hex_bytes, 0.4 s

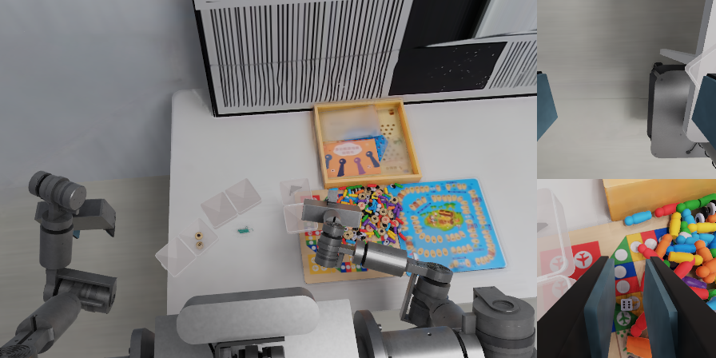R 159 1197 534, 9 81 58, 99 0 -16, 16. L -465 1065 408, 0 100 3, 100 0 4, 82. Camera 1255, -2 89 46, 100 2 0

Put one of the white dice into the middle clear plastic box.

78D7FF87B7FF7FB803CB5800800800800800800000
